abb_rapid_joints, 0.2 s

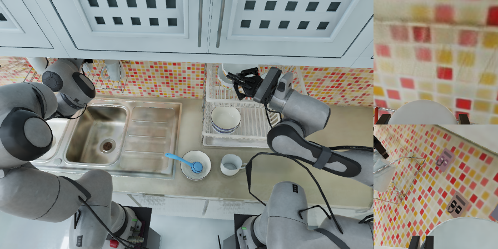R joints 77 -77 -76 -159 -44 182 -58, 482 -133 493, 57 82 -9, 74 -46 48, 7. L joints -83 -17 98 -134 -15 200 31, 663 544 402, 87 19 -45, 20 -98 -2, 59. Camera -114 -17 1105, 52 5 -85, 7 -100 -2
T_ROB_R: MoveAbsJ [77.0,-76.8,-75.7,-158.8,-43.8,182.4,-58.1], vmax, fine, tool0;
T_ROB_R: g_MoveTo 7.4;
T_ROB_L: MoveAbsJ [-83.4,-16.9,98.0,-133.8,-15.2,200.1,31.1], vmax, fine, tool0;
T_ROB_L: g_MoveTo 59.1;

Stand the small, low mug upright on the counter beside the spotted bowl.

T_ROB_R: MoveAbsJ [67.1,-89.8,-67.6,-162.4,-42.9,161.1,-61.3], vmax, fine, tool0;
T_ROB_R: g_MoveTo 0.0;
T_ROB_L: MoveAbsJ [-70.3,-23.7,86.8,-139.2,-8.5,200.4,31.7], vmax, fine, tool0;
T_ROB_L: g_MoveTo 18.8;
